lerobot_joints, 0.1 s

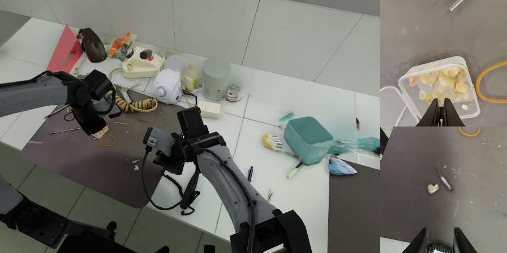R joints 42 119 89 -34 -38 -46, 287 59 90, -16 69 -71, 98 16 -7, 23. L joints -8 106 69 -54 -11 22, 320 327 34, 1 19 -98, -49 -85 -17, 6. Camera 101 -119 720, 45 18 -88, 38 -93 0
{"right_j1.pos": 41.7, "right_j2.pos": 119.3, "right_j3.pos": 88.6, "right_j4.pos": -33.6, "right_j5.pos": -38.5, "right_j6.pos": -46.1, "right_grip.pos": 23, "left_j1.pos": -7.9, "left_j2.pos": 105.6, "left_j3.pos": 68.8, "left_j4.pos": -54.2, "left_j5.pos": -10.8, "left_j6.pos": 21.5, "left_grip.pos": 6}

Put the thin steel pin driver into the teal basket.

{"right_j1.pos": 44.1, "right_j2.pos": 127.9, "right_j3.pos": 103.3, "right_j4.pos": -40.8, "right_j5.pos": -45.8, "right_j6.pos": -60.9, "right_grip.pos": 23, "left_j1.pos": -7.9, "left_j2.pos": 105.6, "left_j3.pos": 68.8, "left_j4.pos": -54.2, "left_j5.pos": -10.8, "left_j6.pos": 21.5, "left_grip.pos": 2}
